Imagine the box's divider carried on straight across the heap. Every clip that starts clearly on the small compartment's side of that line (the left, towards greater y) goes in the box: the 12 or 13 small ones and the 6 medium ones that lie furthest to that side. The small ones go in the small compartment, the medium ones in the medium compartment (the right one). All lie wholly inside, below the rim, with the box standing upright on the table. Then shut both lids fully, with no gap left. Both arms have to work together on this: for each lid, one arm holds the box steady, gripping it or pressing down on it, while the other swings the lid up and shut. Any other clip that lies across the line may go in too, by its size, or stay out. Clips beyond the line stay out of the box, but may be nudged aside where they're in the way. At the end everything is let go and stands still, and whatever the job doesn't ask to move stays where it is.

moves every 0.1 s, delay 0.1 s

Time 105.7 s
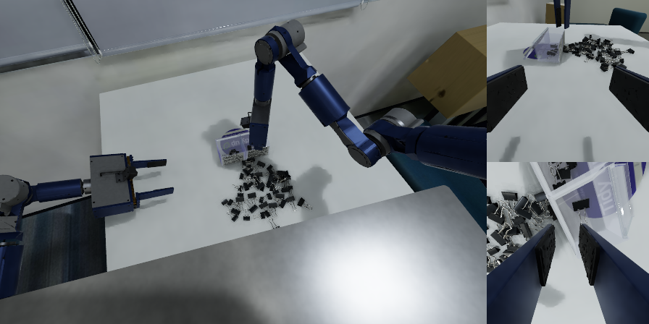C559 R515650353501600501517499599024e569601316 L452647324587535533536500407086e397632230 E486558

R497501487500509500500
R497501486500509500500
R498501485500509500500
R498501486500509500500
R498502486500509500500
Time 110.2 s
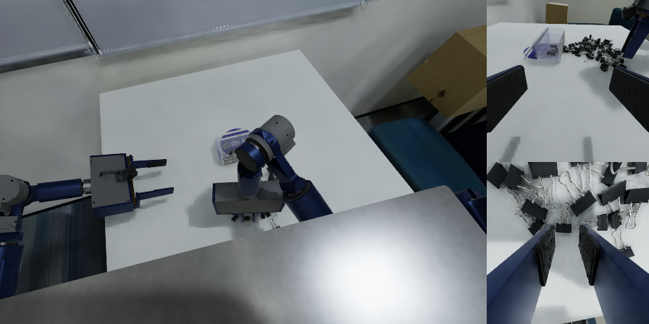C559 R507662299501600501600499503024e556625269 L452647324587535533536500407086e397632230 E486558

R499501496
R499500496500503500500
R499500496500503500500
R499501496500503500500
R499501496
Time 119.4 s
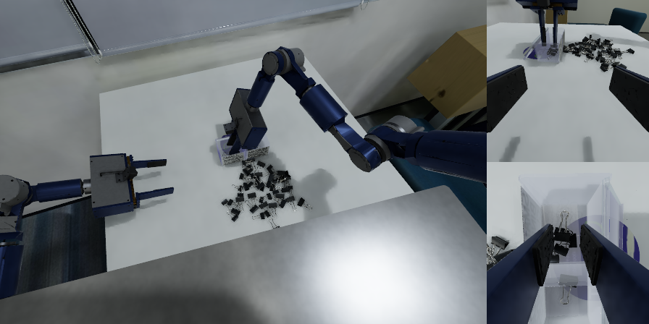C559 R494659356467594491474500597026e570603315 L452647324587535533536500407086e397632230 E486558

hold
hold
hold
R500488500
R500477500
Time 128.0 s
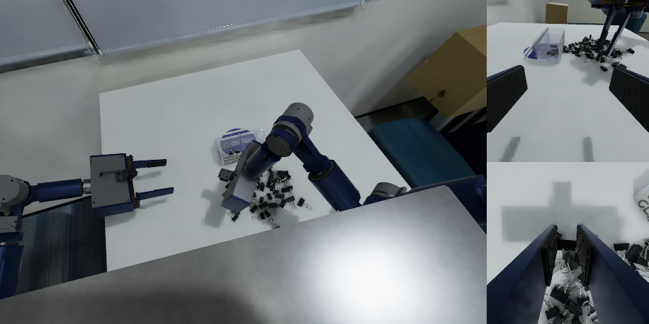C559 R492656317465593512532499595018e573626286 L452647324587535533536500407086e397632230 E486558

R499479515
R499494504
hold
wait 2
R500500506500497501490
R499500512500494501490
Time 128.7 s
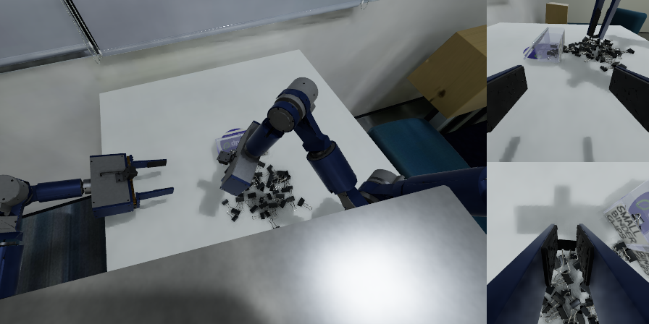C559 R492648323464593512531500595018e569622292 L452647324587535533536500407086e397632230 E486558

R499500514500493501490
R499499513501494501490
R500499513501494501490
R499500514500493501490
R499500515500493501490
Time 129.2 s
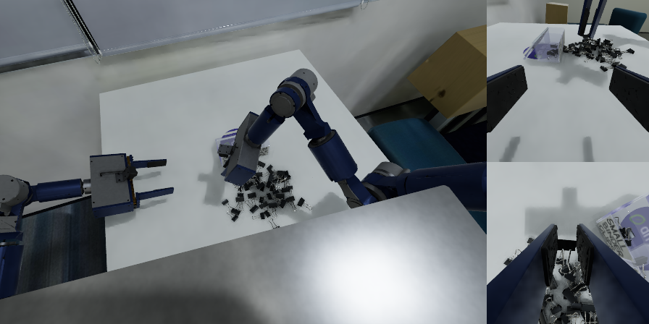C559 R491648329461592508518499598018e571620296 L452647324587535533536500407086e397632230 E486558

R499499513500494501490
R499499512500494502490
R499500514500493502490
R500500515500493501490
R499499513500494501490
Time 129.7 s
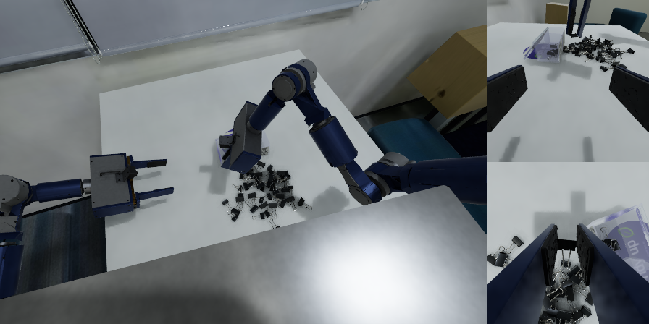C559 R491648336458591503505500600018e572617302 L452647324587535533536500407086e397632230 E486558

R499499512500493501490
R499499513500493501490
R499499515500493502490
R499499513500494501490
R500500513500494501490
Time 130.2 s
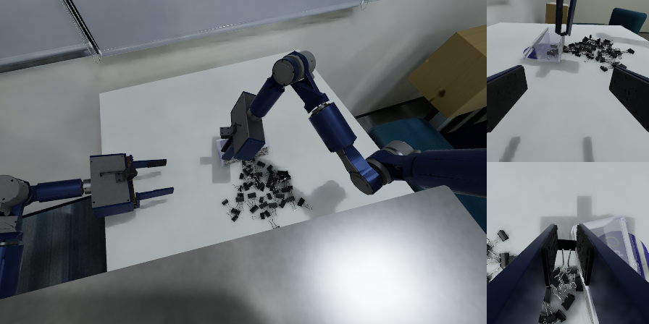C559 R490648343457590497492499600018e573612307 L452647324587535533536500407086e397632230 E486558

R499499514500493501490
R499499514499493501490
R499499512499494501490
R499500512500494502490
R499500513500493502490
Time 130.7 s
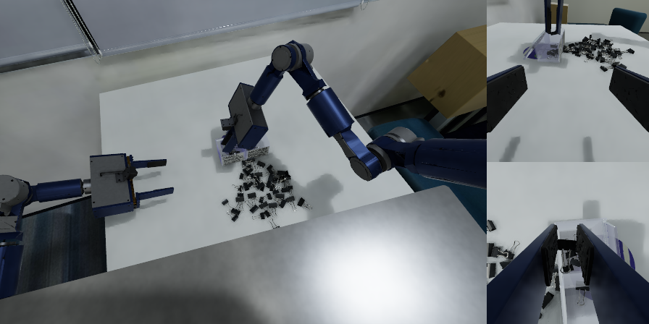C559 R490648350456589491479500598018e572607312 L452647324587535533536500407086e397632230 E486558

R499504510500495501490
R499508508500497500490
R500511504
R500512501
R500513500
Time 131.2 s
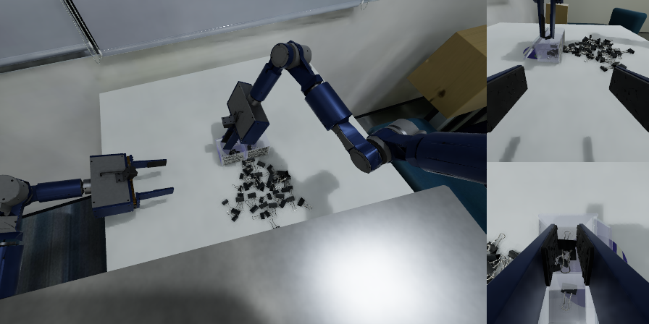C559 R490652354456589488473500596018e571604314 L452647324587535533536500407086e397632230 E486558

R501514500
R500510500
R500507500
R500506500
R500506500
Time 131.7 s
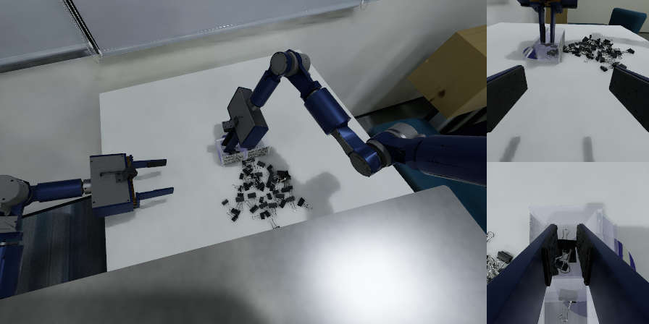C559 R490657354455589488473499596018e571605313 L452647324587535533536500407086e397632230 E486558

R500503500500500500514
R500501500500500500507
hold
hold
hold
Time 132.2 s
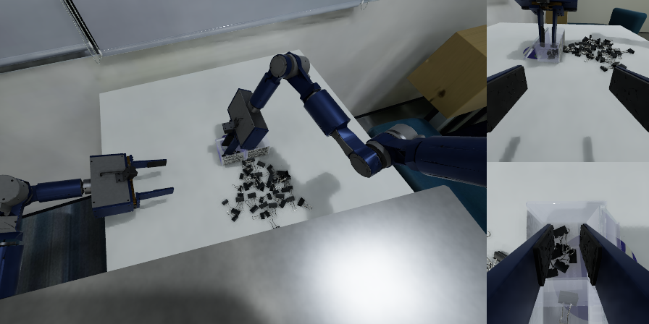C559 R490658354455589488473499596026e571606313 L452647324587535533536500407086e397632230 E486558

hold
hold
R500489500
R500478500
R500474501
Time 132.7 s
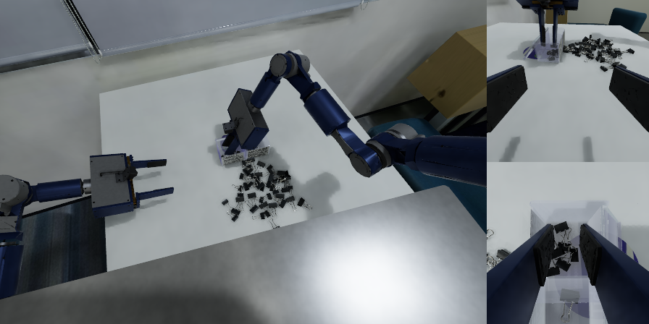C559 R490656354456589488472500596025e571605313 L452647324587535533536500407086e397632230 E486558

R500475500
R499486500
R499496500
hold
hold
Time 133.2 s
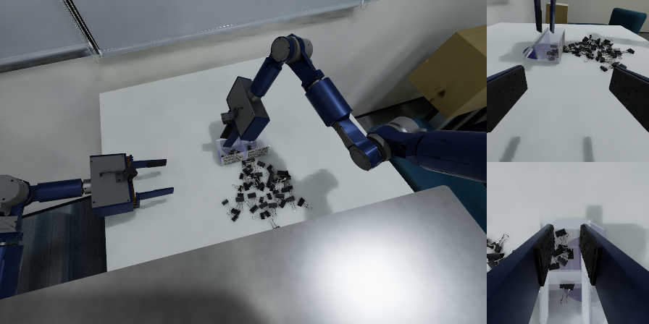C559 R490648354456589488472499596025e571603315 L452647324587535533536500407086e397632230 E486558

R500500495500504499500
R500500489501509497500
R500502486501509496500
R500502486501509496500
R500501487501509496500
R500501487500509496500
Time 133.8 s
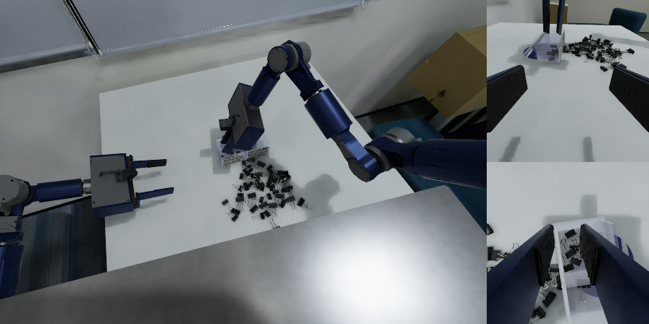C559 R490648349459591496488499599025e570608311 L452647324587535533536500407086e397632230 E486558

R500501486500509496500
R500501486500509496500
R500501486500509496500
R500501487500509496500
R500502487500509496500
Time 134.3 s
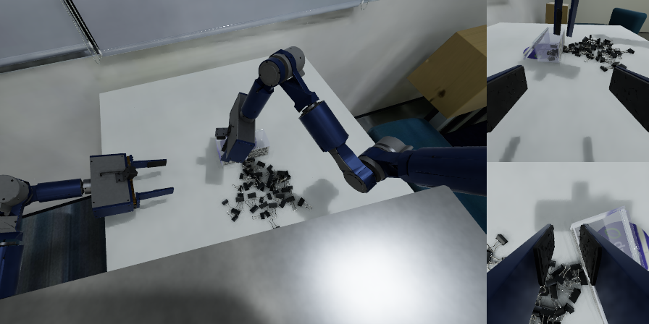C559 R490649342466594502505500600025e568611306 L452647324587535533536500407086e397632230 E486558

R500502486500509496500
R500503486500509496500
R500504487499509496500
R500505487499509496500
R500505488499509496500
